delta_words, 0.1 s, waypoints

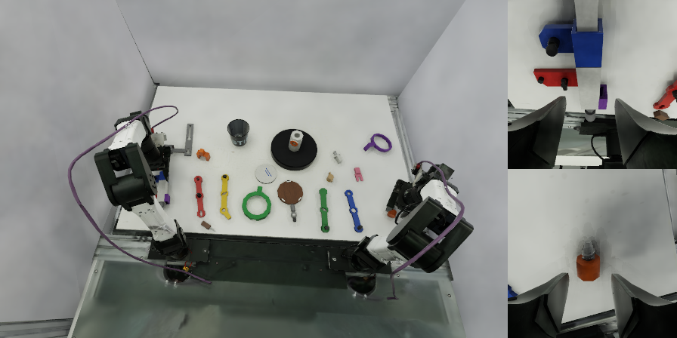R 510 888 305, 12 97 22, 88 0 -47, 48. L -347 857 422, 1 100 -7, 99 -1 10, 53. Camera 930, 0 88 47, 100 0 0

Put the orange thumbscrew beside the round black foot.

R left 2 down 19 away 1 tipaway 0 L tipaway 0 close 1
